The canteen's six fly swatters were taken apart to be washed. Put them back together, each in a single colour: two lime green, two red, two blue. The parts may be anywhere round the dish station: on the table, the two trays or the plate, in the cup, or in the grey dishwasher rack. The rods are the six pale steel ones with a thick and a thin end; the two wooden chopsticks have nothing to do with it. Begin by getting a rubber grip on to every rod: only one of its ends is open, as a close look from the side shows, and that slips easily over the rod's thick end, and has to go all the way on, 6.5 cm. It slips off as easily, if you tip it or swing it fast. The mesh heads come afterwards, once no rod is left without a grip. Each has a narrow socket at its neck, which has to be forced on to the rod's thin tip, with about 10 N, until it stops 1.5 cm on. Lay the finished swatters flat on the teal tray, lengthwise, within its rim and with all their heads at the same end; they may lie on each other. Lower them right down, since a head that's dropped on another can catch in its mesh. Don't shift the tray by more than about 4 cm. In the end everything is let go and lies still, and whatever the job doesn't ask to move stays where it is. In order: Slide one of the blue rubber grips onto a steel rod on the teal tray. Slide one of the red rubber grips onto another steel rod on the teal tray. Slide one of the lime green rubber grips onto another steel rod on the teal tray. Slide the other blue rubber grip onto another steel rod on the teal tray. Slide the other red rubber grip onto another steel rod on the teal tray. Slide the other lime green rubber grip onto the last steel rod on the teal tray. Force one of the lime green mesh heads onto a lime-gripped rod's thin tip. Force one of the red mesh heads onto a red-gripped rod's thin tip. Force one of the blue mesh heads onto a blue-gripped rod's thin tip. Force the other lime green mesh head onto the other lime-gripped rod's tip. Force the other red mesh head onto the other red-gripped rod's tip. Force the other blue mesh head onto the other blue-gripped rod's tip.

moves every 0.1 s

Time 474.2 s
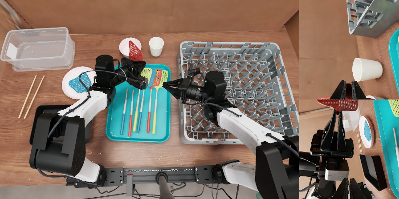C571 R515651320409521537513596476000 L498655346575527560491594468008

R500482505500498510500 L518491486503506493493
R501484504499498509500 L518494486501506493493
R501484504500499509500 L518495487501506493493
R501483505500499509500 L518495487501505493493
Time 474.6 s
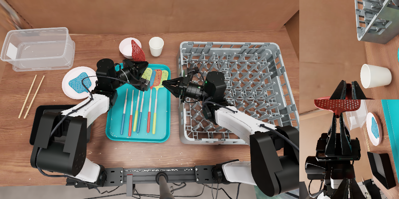C571 R515651321407514535505596474000 L500653344578519560496597475008

R502485505500499507500 L516498487500505494493
R502486503501500505500 L513499489498505496493
R502484503503500503500 L511499492497504497493
R502483502504500503500 L510498493498504498493
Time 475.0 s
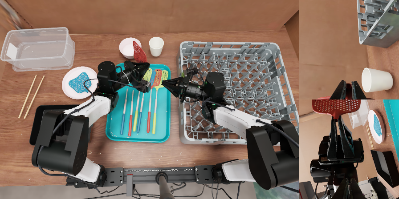C571 R515651321407512534501595470000 L502653343579517560498597476008

R502483503505500502500 L510498493498504498493
R503483503505500502500 L510498493498504498493
R502484502505500501500 L508498494498503498493
R501485502505500501500 L505498497
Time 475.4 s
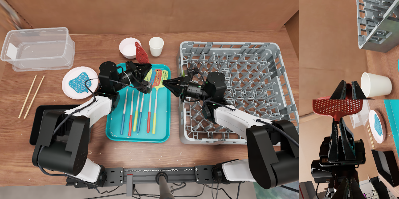C571 R515651321407511534500595470000 L504653342580516557498597475008

R500485502505500501500 L502498498
R500486502505500501500
R500488502504500501500
R500491502503500500500
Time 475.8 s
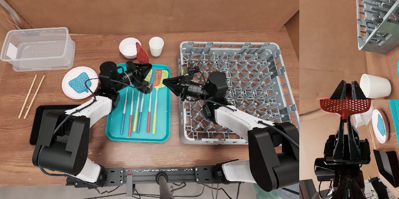C571 R515648322406509534500596473000 L504653341581516557499597474008

R500495502
R500498501
hold
R500502500
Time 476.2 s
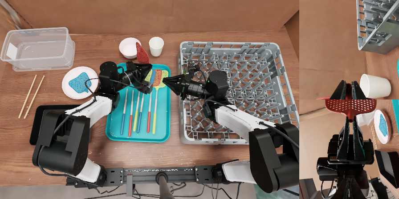C571 R515647322406509534499597474000 L504653341581516556499596474008

hold
hold
hold
hold
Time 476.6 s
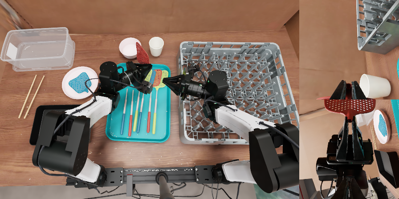C571 R515647322406509534500597474000 L504653341581516556499596474008

R495507493502501494518 L487495508501496500493
R490514486505502487518 L474491516501493500493
R490512487508503487512 L473489517501493500493
R485515488511503484500 L465483523503491500493
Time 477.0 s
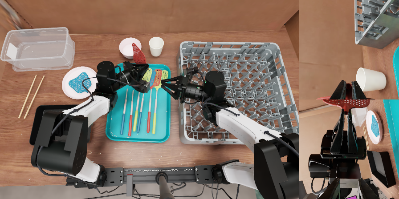C571 R513649318408518535509597476018 L500655343578519559499595470008

R483525489509504481500 L462477527505490500493
R485524492507504483500 L467475525506491500493
R484522497510505482500 L465474526506490500493
R482523500510505481500 L463475527505490500493
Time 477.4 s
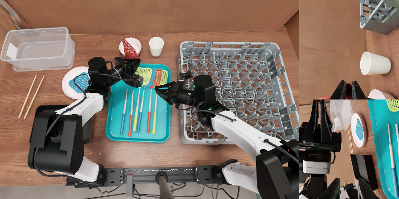C571 R507656314413532537527594480018 L491652349573519565502595470008

R483518502509505483500 L465476526505490500493
R480517506510505482500 L475480519505493500493
R477522506510506479500 L486485512504496500493
R472529505510506475500 L489487510503496500493
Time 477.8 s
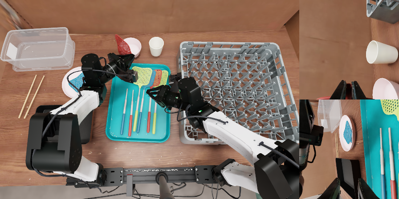C571 R499659313420544540543589489018 L486650352571518568503596471008

R473535506510507473500 L489487510503496500493
R475536508511508472500 L489487510504496500493
R476535508511509472500 L489486510504496500493
R476534508511509472500 L491489509503497500493
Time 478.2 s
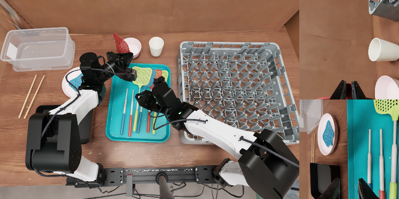C571 R488668312435560546565575495018 L484648353569517570503596473008

R477533508512509473500 L495492506
R481532508512509473500 L498496503
R485533507512508472500
R491531507512508472500
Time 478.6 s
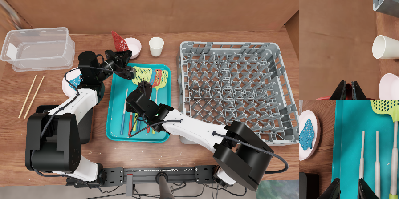C571 R479676313454570554583556499018 L483647354568516571504597474008

R495529506512508473500
R499528506513507473500
R501526505513507473500
R504521504510506480500
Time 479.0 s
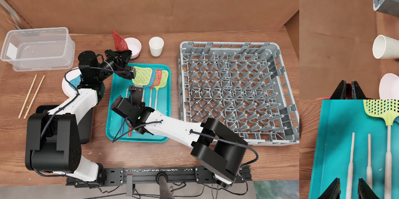C571 R477683313475574562595533500018 L483646354568516571504597474008

R505519504510505482500
R506518504509505482500
R504520502508504482500
R504518500506503486500
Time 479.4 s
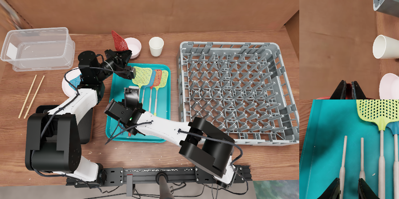C571 R477685315487573567598518498018 L483646354568516571504597474008

R504517500506503487500
R504516500507503486500
R503519498507503485500
R503520497507503484500
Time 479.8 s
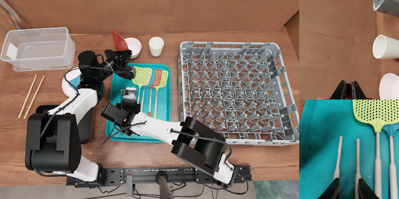C571 R478688315497571570600507498018 L483646354568516571504597474008

R503517498506502488500
R503512499505502493500
R504510499504502495500
R503510498503502495500
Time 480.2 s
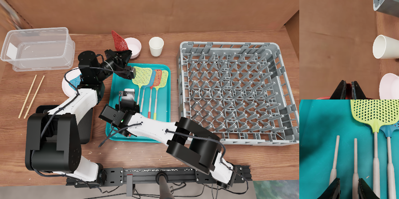C571 R478689315501570572600502497018 L483646354568516571504597474008

R502511498503501496500
R502512498502501496500
R502511497502501496500
R502507498
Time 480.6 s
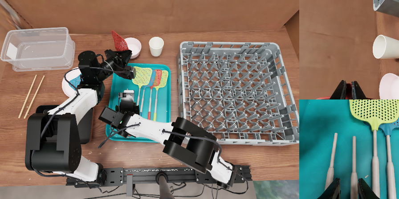C571 R478691315504568573600498497018 L483646354568516571504597474008

R501502499
hold
hold
hold
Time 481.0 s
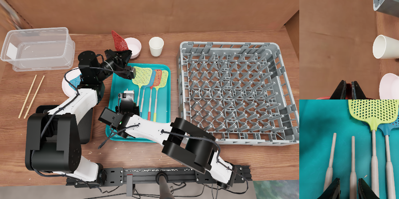C571 R479691315504567574600498496018 L483646354568516571504597474008

hold
R504508498
R507513497
R510517496499501500500
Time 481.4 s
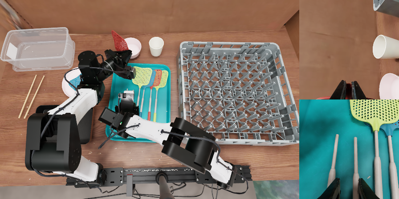C571 R478692315503567574600500496018 L483646354568516571504597474008

R512520495498500498500
R510519496
R508518496498500498500
R508518497498500497500
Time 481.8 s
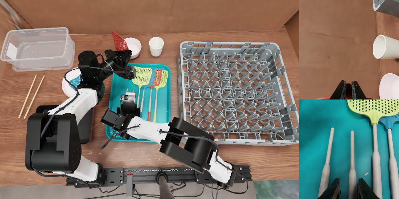C571 R479695314503567574600500495018 L483646354568516571504597474008

R508517497498500498500
R507517497
R507515497
R508513497498500498500
